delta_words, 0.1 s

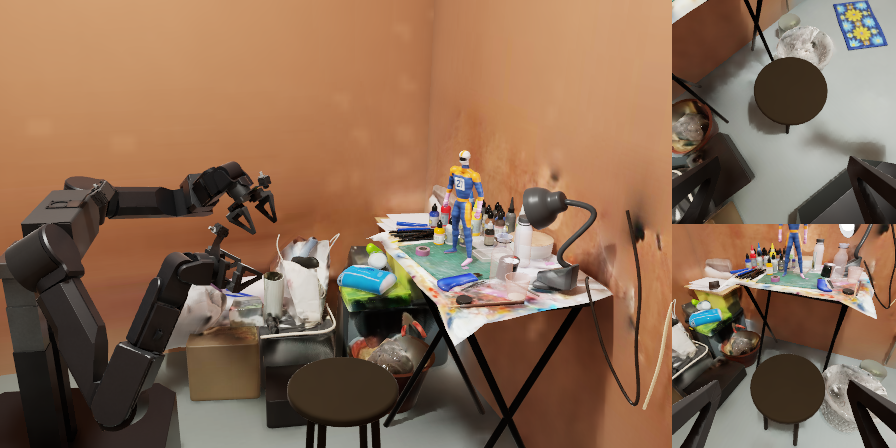R -210 645 1462, 78 26 57, 59 0 -81, 99. L -201 641 1756, 57 76 -31, -48 1 -88, 99. Base. Camera 771, 0 34 94, 100 0 0

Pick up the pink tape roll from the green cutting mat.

R right 0 tipaway 0 L tipaway 0 close 1 B510501502
